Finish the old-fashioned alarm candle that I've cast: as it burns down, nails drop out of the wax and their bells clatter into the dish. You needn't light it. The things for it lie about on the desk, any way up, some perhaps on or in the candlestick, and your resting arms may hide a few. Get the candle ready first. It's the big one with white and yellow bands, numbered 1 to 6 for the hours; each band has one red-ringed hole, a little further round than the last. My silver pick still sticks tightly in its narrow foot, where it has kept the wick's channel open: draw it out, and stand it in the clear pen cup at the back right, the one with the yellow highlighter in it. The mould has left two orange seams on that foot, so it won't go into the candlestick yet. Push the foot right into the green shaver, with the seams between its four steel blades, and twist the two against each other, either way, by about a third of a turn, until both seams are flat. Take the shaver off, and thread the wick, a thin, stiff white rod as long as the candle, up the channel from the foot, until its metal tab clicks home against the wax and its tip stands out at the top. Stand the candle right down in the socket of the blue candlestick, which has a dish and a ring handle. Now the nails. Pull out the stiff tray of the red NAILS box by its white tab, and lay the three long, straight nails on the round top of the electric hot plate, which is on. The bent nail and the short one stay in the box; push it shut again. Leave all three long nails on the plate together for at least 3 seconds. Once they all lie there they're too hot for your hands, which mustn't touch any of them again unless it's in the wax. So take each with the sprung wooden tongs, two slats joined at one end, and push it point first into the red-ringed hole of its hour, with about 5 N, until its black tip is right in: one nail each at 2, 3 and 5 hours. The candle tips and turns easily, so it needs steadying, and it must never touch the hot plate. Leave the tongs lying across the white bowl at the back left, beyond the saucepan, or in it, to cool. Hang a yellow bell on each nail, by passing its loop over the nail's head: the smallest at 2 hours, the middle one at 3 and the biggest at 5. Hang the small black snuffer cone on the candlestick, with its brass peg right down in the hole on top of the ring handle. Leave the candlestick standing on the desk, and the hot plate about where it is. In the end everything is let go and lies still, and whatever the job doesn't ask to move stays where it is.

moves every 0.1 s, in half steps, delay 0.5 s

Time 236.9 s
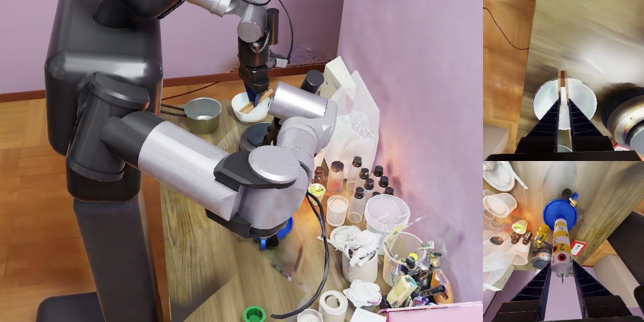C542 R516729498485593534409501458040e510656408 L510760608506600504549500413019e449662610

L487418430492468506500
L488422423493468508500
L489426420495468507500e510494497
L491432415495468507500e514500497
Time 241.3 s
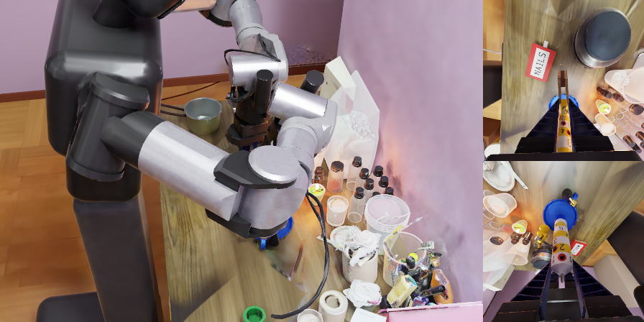C542 R516729498485593534409501458040e510656408 L506743523493598517591499542019e493660575

L501508497
L499512498
L497512499
L497506499500500500481
L499502498500500500481e504492498
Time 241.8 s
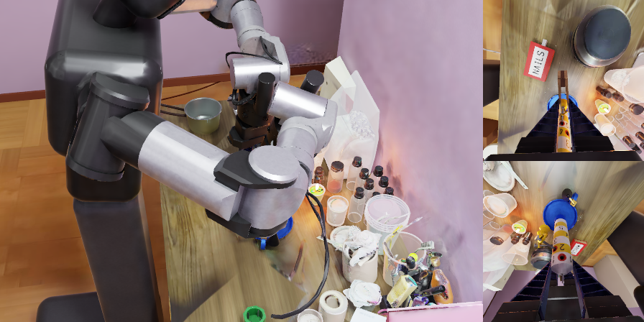C542 R516729498485593534409501458040e510656408 L508744522493598517591499542019e493660574

L499500498500500500491
L500500500500500500491
L499500498498500501491
hold
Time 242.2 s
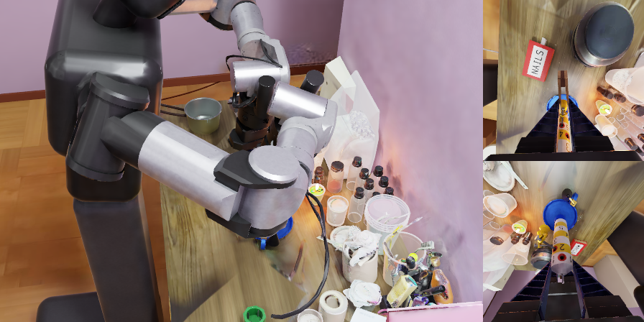C542 R516729498485593534409501458040e510656408 L508746522493598517591499543009e494661573

hold
hold
hold
hold
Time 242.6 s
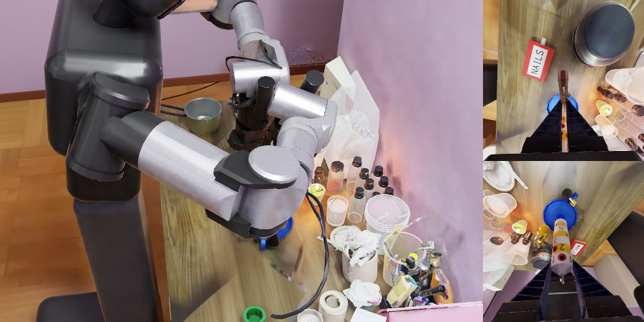C542 R516729498485593534409501458040e510656408 L507746522493598517591499542009e494660573

hold
hold
hold
hold
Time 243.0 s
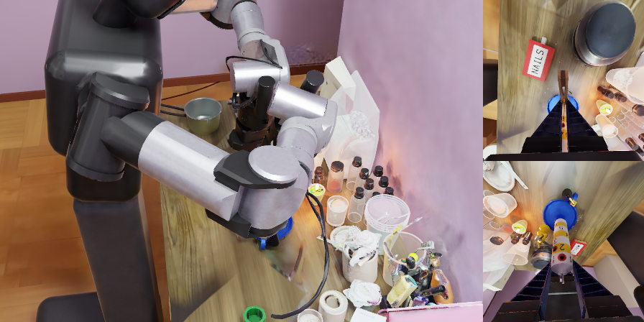C542 R516729498485593534409501458040e510656408 L508746522493598517591499542009e494660573

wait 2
R500500500500500500490 L492528511500492500514
L486552521499484498505
L485542519500488500500
L489532505498482501495
L493536499497470499500
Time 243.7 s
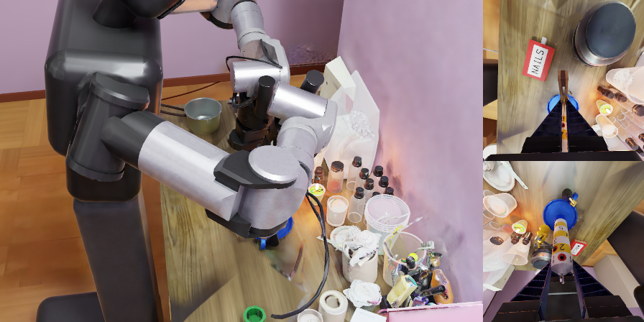C542 R516729498485593534409501458040e510656408 L508746522493598517591499542009e493661574

L494532501500466500500
R500502500 L495520498500468500500
L500512496498468501500e489526501
L499510494499466503500e491526500
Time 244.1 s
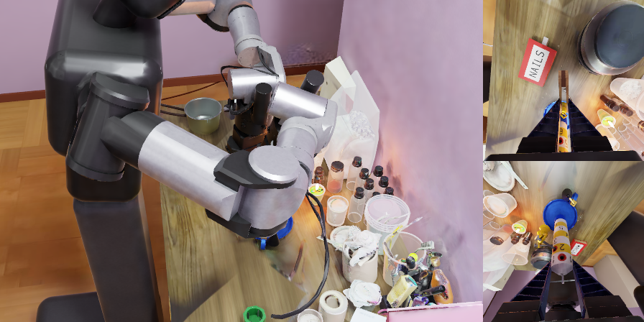C542 R516729498485593534409501458040e510656408 L506754525492599515585499553016e491664576

L499510494502466504500
L500508491502466504500
L499512494499478503500
L498516496499492503500
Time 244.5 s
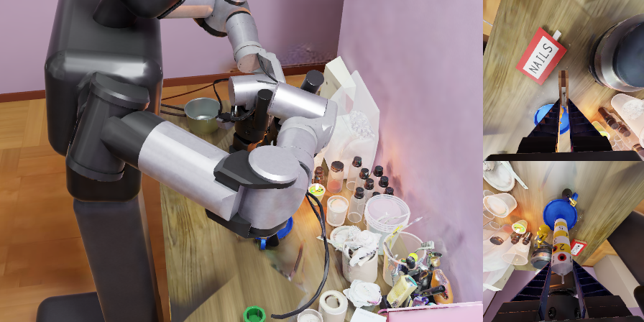C542 R516729498485593534409501458040e510656408 L505759525489599512569499572016e490668576

L498516496
L500514496500496500500
L499514498
L499514498501496502500
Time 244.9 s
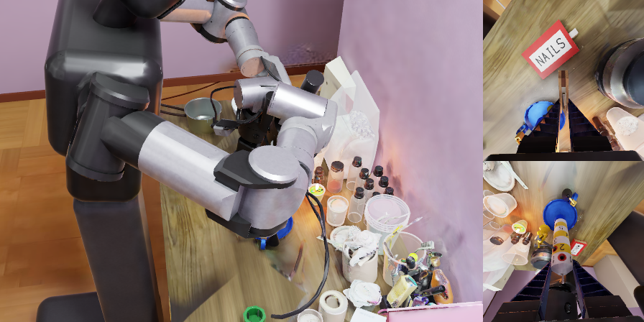C542 R516729498485593534409501458040e510656408 L505761524484598510552500586016e489672575

L499514498
L498510496
L496506497
hold
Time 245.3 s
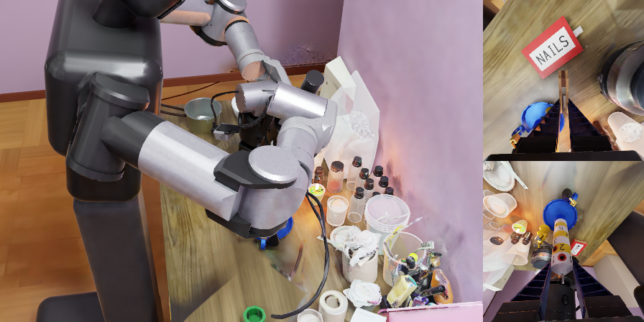C542 R516729498485593534409501458040e510656408 L505764524483598509549500587016e488673575

hold
hold
L498508501500504500500
L499514503500508500500
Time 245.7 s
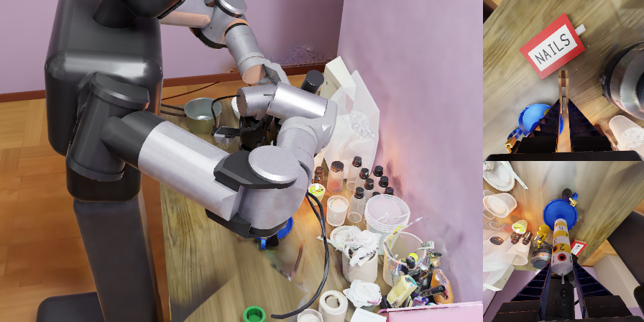C542 R516729498485593534409501458040e510656408 L505765524482598509548500588016e488674574

L497514504500508500500
L499510503
L498510501
L500510500
L498512501
L500508500
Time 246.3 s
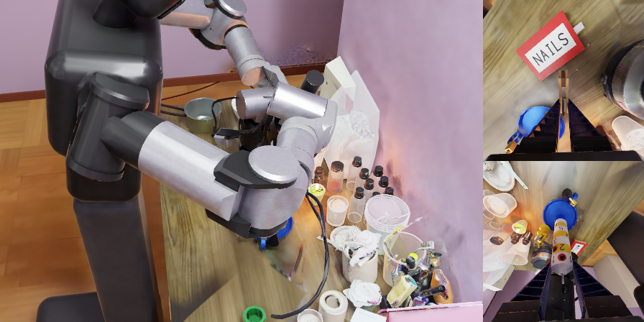C542 R516729498485593534409501458040e510656408 L505768524483598510552500585016e488675573

hold
L500498500
L500498500500502500484
L500498500500502500484
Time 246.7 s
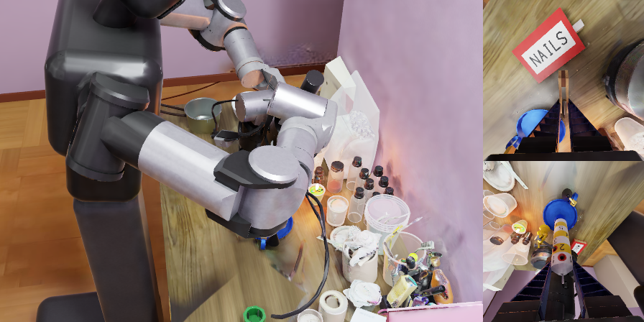C542 R516729498485593534409501458040e510656408 L505770524483598510552500585016e488676573

L500500500500500500489
L500500500500500500489
L500500500500500500489
hold
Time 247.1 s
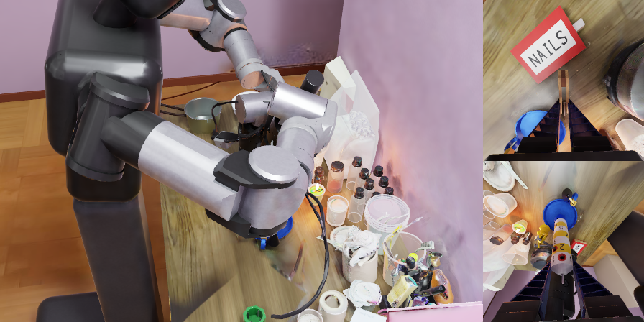C542 R516729498485593534409501458040e510656408 L504770524483598510553500585011e488676573

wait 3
L500470500500504500490
L501438502499508498490
L507414501496520497490
L504406500496532497490
L506420499496534497490
L504436498496534497490e502472513
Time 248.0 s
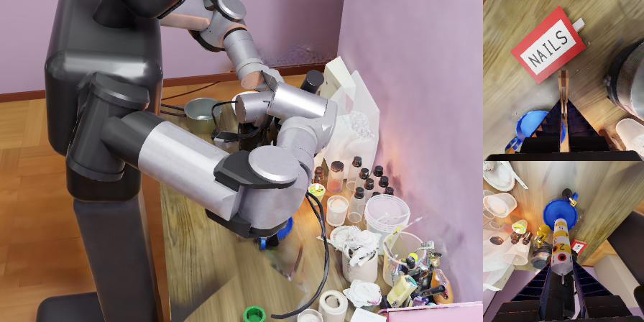C542 R516729498485593534409501458040e510656408 L504768524483598511554500584011e488674574

L502462499497534495490e500486509
L501482497497534495490
L502494499497532495490
L502498499497532495490
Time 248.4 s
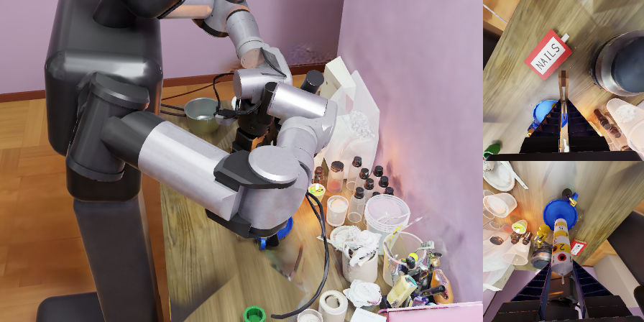C542 R516729498485593534409501458040e510656408 L505751524486598511569501572011e490667577

L504500494498522496490
L506500490499508498490
L507500487500504500490
L505500488
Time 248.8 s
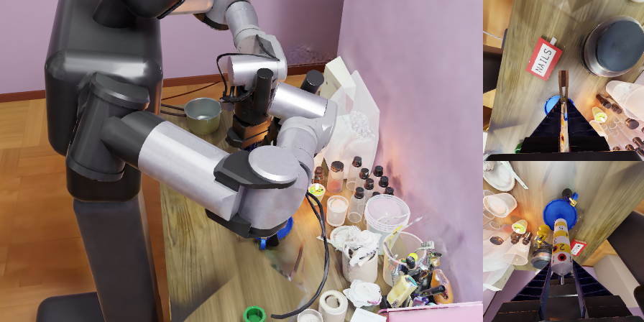C542 R516729498485593534409501458040e510656408 L505745524493599512585500553011e490663579

L504500489500504500490
L504500489
L504500494500504500490
hold
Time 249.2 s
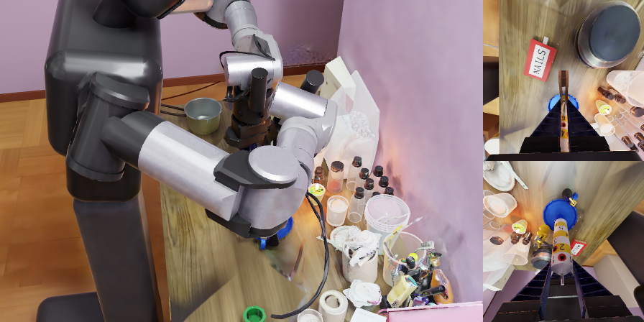C542 R516729498485593534409501458040e510656408 L506745523496599512590499544011e491663578

hold
hold
hold
L502500495
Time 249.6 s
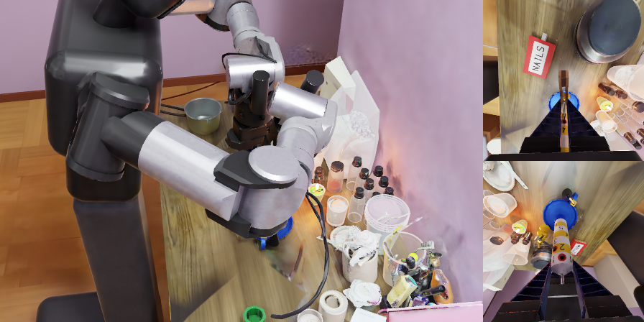C542 R516729498485593534409501458040e510656408 L507745521496599512591499541011e491663576

L504500489
L504500489
L504500489
L504500489
L504500489
L505498488
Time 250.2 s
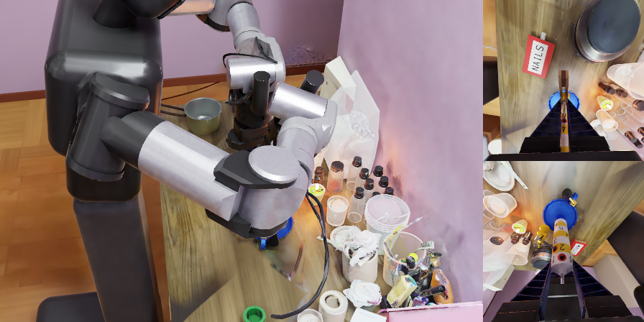C542 R516729498485593534409501458040e510656408 L507745520496599512591499541011e492663575

L505498488
L504498491
L505500488
L507500487
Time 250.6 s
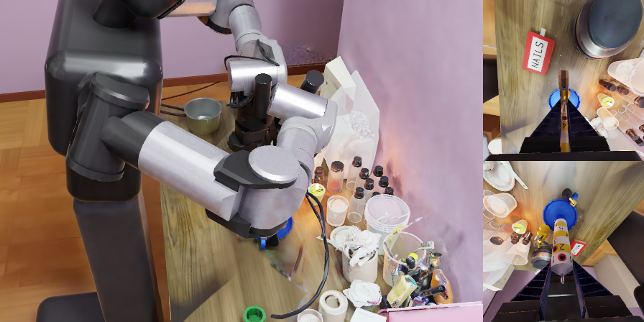C542 R516729498485593534409501458040e510656408 L508745518496599512591499541011e493663573

L504498491
L504498491e504490498
L504498494
L504498494
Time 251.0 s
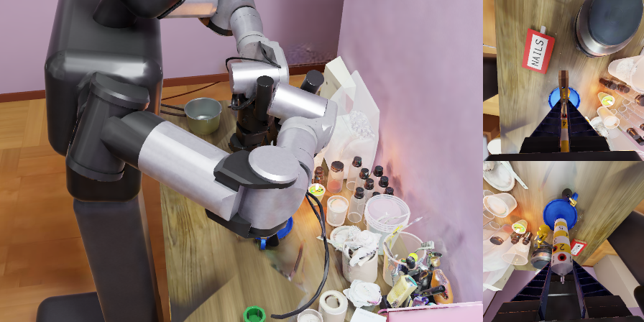C542 R516729498485593534409501458040e510656408 L509745516496599513591499541011e494663571

L503498492
L503498492
L504498494
L504498494
